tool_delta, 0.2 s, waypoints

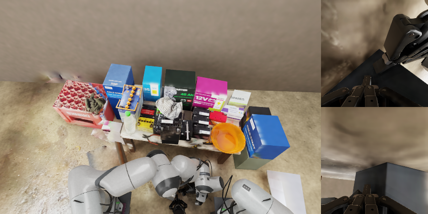R 106 1437 187, -4 43 90, -99 9 -8, 0. L 126 1423 221, -66 75 -2, -61 -56 -56, 0. Camera 1490, -1 83 55, 100 1 0

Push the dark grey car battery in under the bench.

R491508501499498503499 L493504507498498500500
